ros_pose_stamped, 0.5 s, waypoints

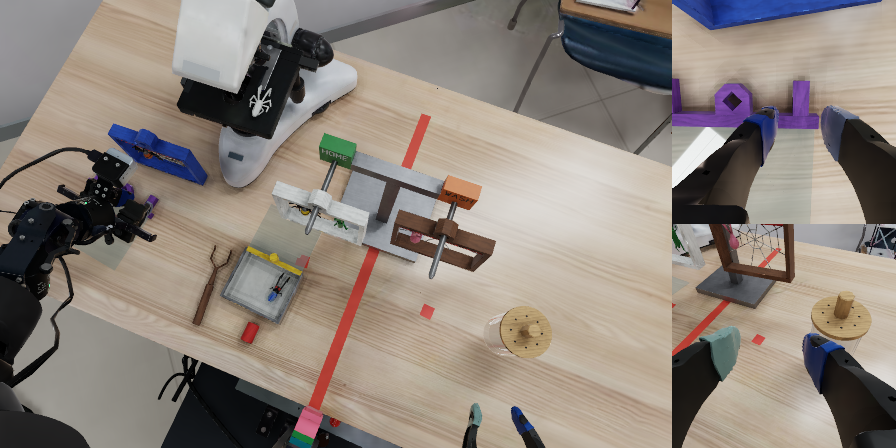R 178 -207 172, 88 40 -25, 41 -91 -1, 42. L 270 388 37, 50 -5 -86, -11 -99 -1, 29. Camera 160 -3 820, 25 10 -96, 38 -93 0
right_pose: {position: {x: 0.1783, y: -0.2068, z: 0.1717}, orientation: {x: -0.775, y: -0.164, z: -0.596, w: 0.130}}
right_gripper: {position: 0.0417}
left_pose: {position: {x: 0.2703, y: 0.3880, z: 0.0366}, orientation: {x: 0.963, y: -0.055, z: 0.262, w: 0.009}}
left_gripper: {position: 0.0287}

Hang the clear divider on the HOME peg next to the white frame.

right_pose: {position: {x: 0.1785, y: -0.2066, z: 0.1717}, orientation: {x: -0.775, y: -0.164, z: -0.596, w: 0.131}}
right_gripper: {position: 0.0404}
left_pose: {position: {x: 0.2852, y: 0.3841, z: 0.0125}, orientation: {x: 0.965, y: -0.054, z: 0.256, w: 0.022}}
left_gripper: {position: 0.0278}
